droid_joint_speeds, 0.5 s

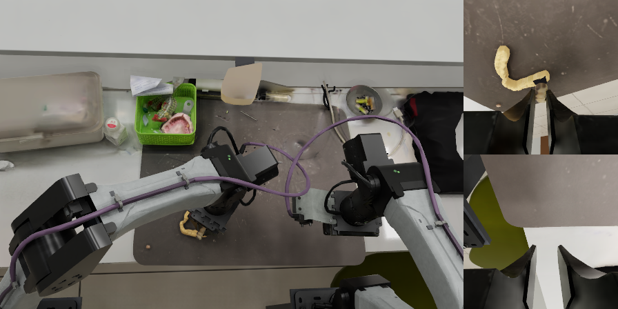R joints 5 66 43 -68 0 -82, 157 -332 87, -1 0 -100, 100 -6 -1, 25. L joints -62 124 96 -62 0 -27, 165 -32 43, -1 0 -100, -57 -82 0, 13. Camera 0 0 853, 37 -11 -92, -4 -99 10

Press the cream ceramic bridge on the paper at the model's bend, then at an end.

[0.00, 0.00, 0.00, 0.00, 0.00, 0.00, 0.71, 0.00, 0.00, 0.00, 0.00, 0.00, 0.00, 1.00]
